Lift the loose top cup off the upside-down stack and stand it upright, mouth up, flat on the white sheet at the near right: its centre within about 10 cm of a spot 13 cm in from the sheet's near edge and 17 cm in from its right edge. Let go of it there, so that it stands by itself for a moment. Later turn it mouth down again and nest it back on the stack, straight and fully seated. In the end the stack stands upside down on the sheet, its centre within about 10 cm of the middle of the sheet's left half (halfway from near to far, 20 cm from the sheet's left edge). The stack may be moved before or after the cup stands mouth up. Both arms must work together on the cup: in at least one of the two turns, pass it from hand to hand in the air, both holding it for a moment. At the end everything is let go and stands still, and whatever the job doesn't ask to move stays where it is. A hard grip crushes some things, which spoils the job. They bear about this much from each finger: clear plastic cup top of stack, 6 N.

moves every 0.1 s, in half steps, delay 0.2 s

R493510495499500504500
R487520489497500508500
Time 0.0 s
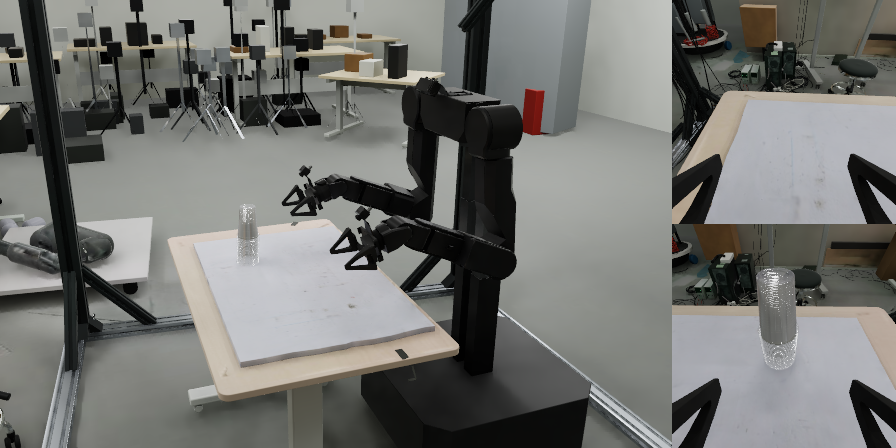C520 R462663743412536468466500594099e567675794 L502659635412532466463497593099e614675667

R477550481497500508500
R469566474497502509500
R474564471496500505500
R477554470496500505500
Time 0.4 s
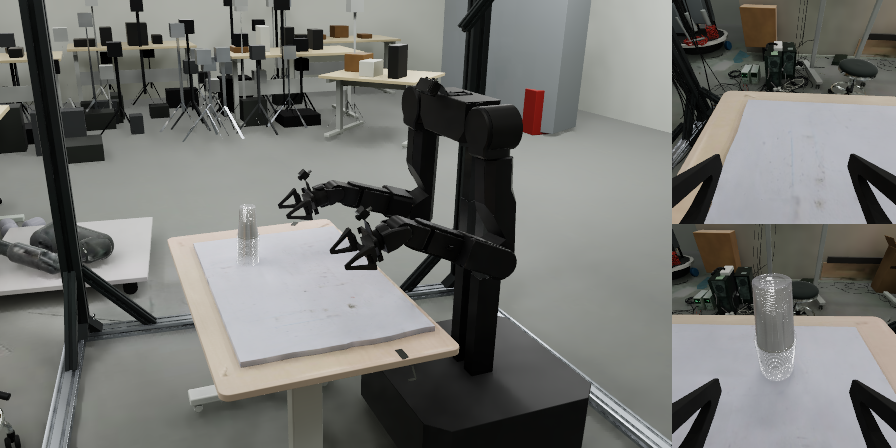C520 R458667742409527468467499594099e567675793 L502659635412532466463497593099e614675667

R477540476497500508500
R480540473498500506500
R485532477499500504500
R488526481497500501500
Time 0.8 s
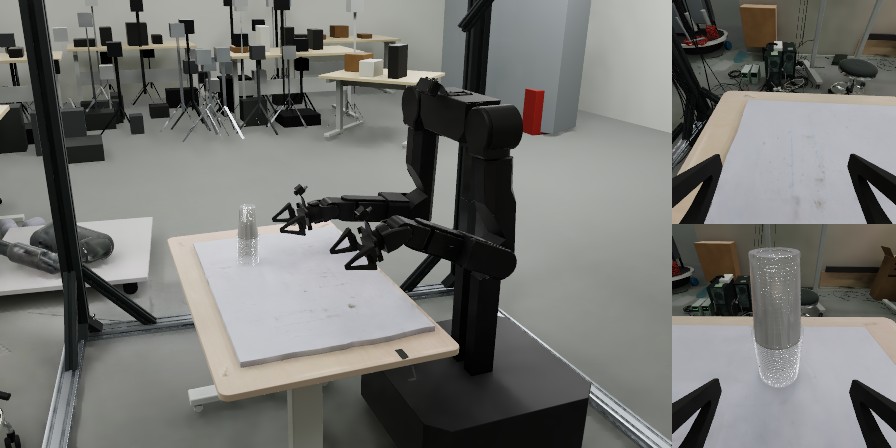C520 R453676739407520468468499595099e566676791 L502659635412532466463497593099e614675667

R490516481497498503500
R492514482
R491512484499500502500
R492512482499500504500
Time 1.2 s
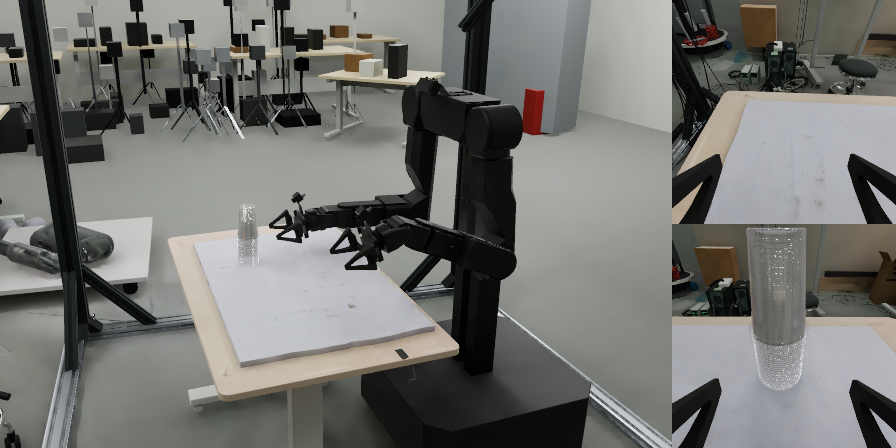C520 R451681738407517469468499595099e564676789 L502659635412532466463497593099e614675667

R492512480
R494512483497498501500e485498499
R497504486e489498502
R499500487
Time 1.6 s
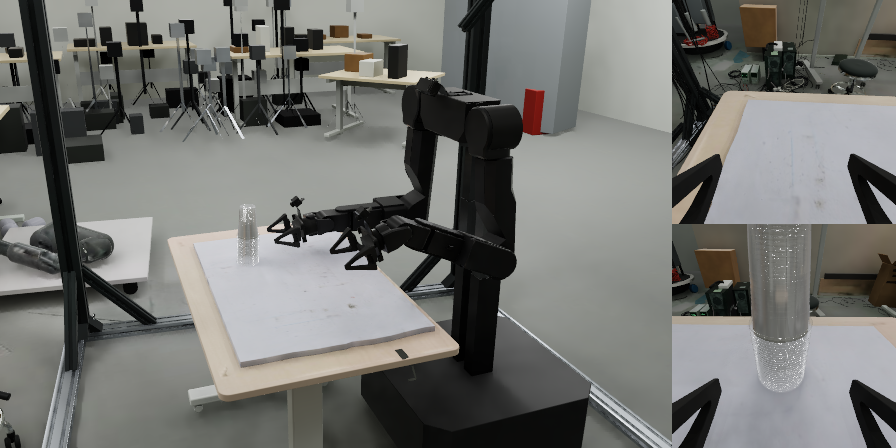C520 R449683737406515469468499595099e563676788 L502659635412532466463497593099e614675667

R497496497
R496496499
R497496497
R497496497
R497498497
hold
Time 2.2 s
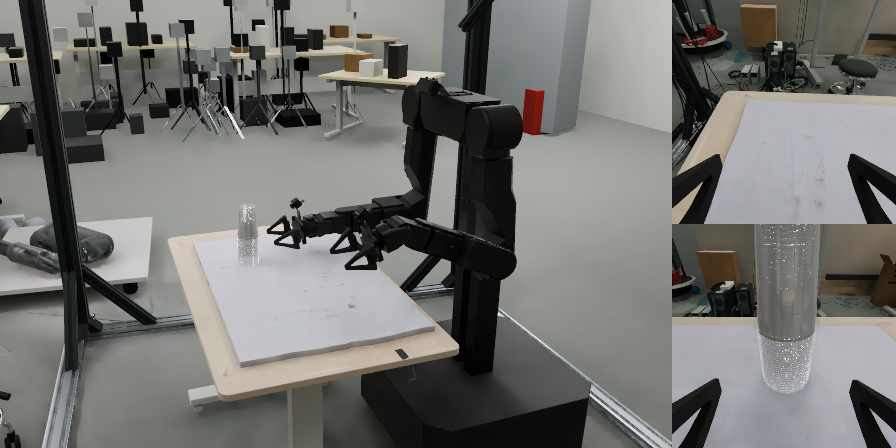C520 R449684735406515468468500595099e562676788 L502659635412532466463497593099e614675667

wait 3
R494500498
R487502495
R469506491
R456510486
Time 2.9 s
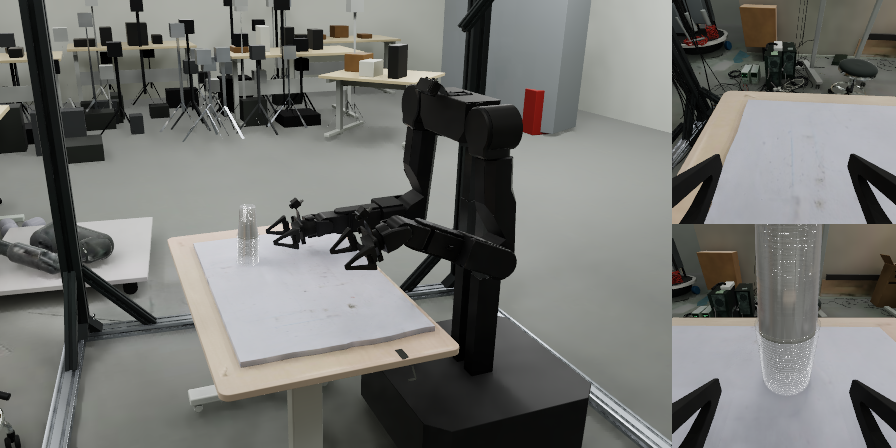C520 R448684734406515468468500595099e560676788 L502659635412532466463497593099e614675667

R448512485
R454514487
R464516489
R471518491
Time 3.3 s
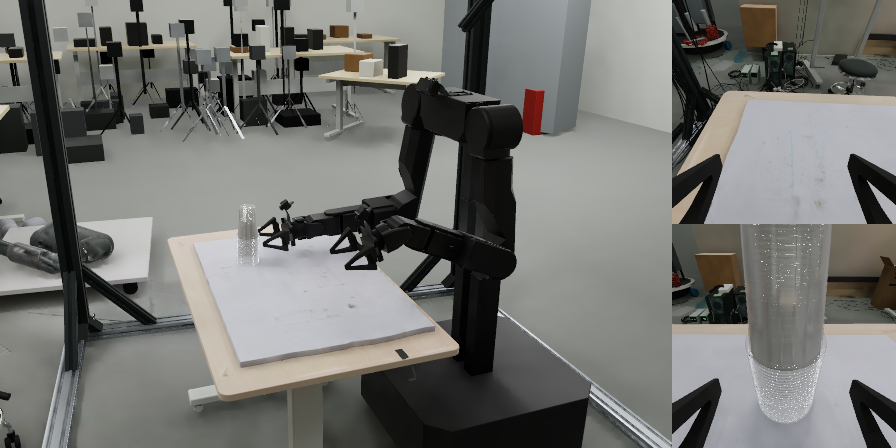C520 R440684732406514468468500595099e553675785 L502659635412532466463497593099e614675667

R477514494
R481510493
R483506494
R485506494
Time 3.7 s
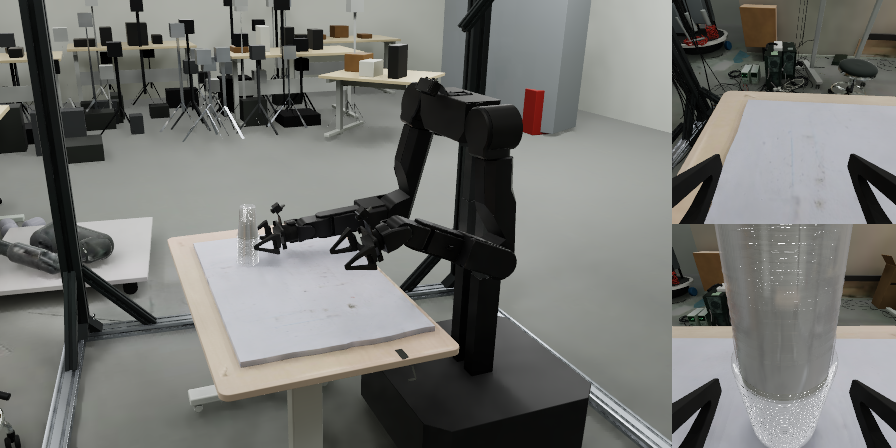C520 R434686730406514468468500595099e547673783 L502659635412532466463497593099e614675667

R491504497
R491506497
R489506496
R489504496
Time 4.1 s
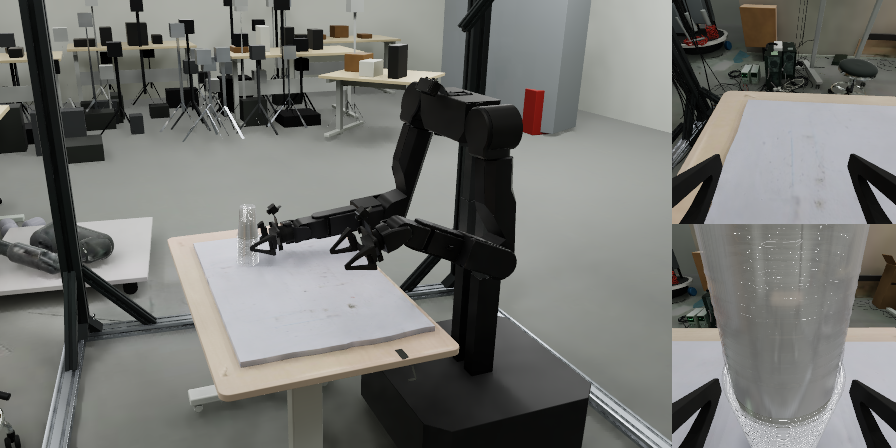C520 R431687730406514468468500595099e544672782 L502659635412532466463497593099e614675667

R492500497500500500479
R498502499500500500479
R503504499500500500490
R503502499
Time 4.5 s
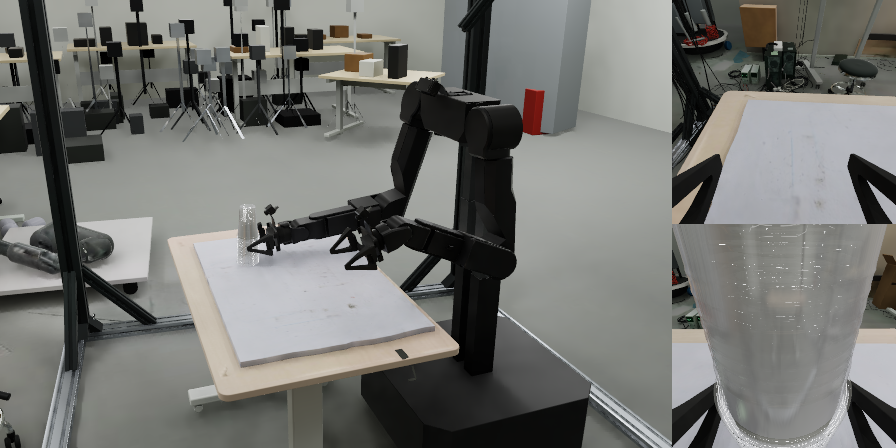C520 R429687729406514468468500595083e542672781 L502659635412532466463497593099e614675667

hold
hold
R503502499500500500490
R503502499500500500490
R503502499500500500494
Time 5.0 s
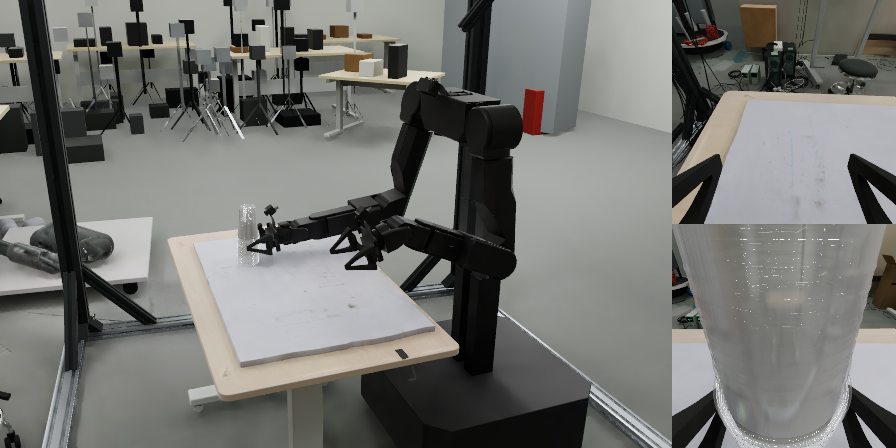C520 R429687729406514468468500595077e542672781 L502659635412532466463497593099e614675667

hold
hold
hold
R500500500500500500507
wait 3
R501492498
R503484497
R513472483500498500500
R521458472499494502500
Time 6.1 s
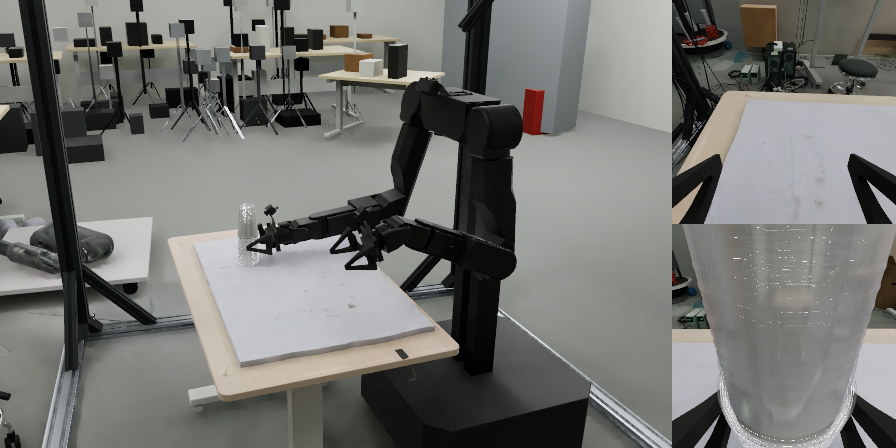C520 R429687729406515468468500595071e542672781 L502659635412532466463497593099e614675667

R535460445499488504500 L501498503
R542468432498486506500 L503496503500502500500
R541480436497486503500 L502496505
R544488439497486501500 L508488512499508497500
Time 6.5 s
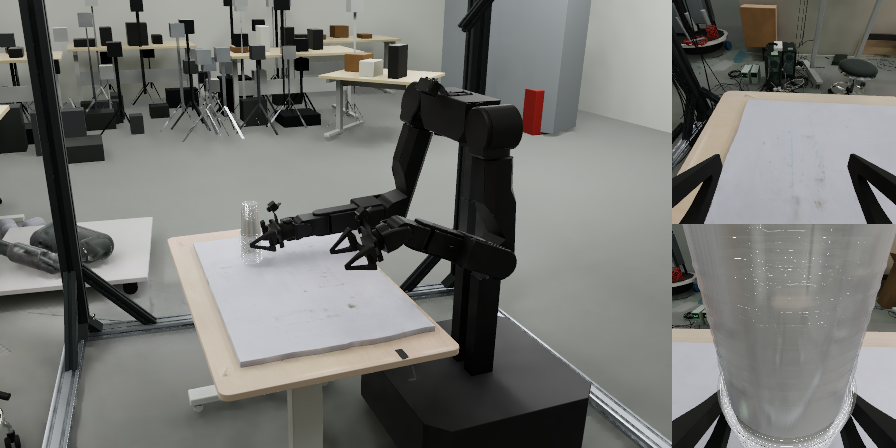C520 R433683724408516465464499593071e544673780 L502660635412532466463497593099e614675667

R544490439499486502500 L513482518499512497500
R547488430499484502500e507502494 L518476515498512499500
R549490426499484502500e504502495 L521482523499514497500
R547488430497484501500 L523480525497516497500
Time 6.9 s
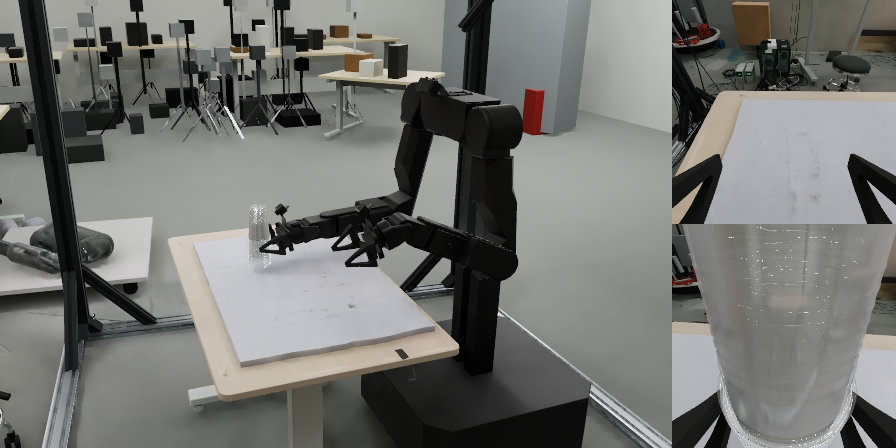C520 R441683712412516456456499590071e547674778 L503658637411534471468497595099e615675665

R546490438497486501500 L524478528497518497500
R548490433497484501500 L524476528497518497500
R550490427497482501500 L523476530498518495500
R549488431497484501500 L523476530498518495500
